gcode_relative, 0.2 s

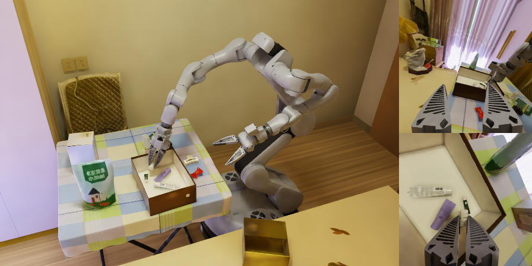R 635 9 75, 36 1 -93, 82 -48 31, 21. L 345 247 237, 94 -3 -34, 8 -95 30, 119. Camera 910 1480 1286, -29 -77 -56, -94 35 0

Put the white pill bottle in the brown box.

T1 G91 G1 X2.8 Y-1.4 Z-11.3 A0.2 B-0.5 C-1.2 S15.5
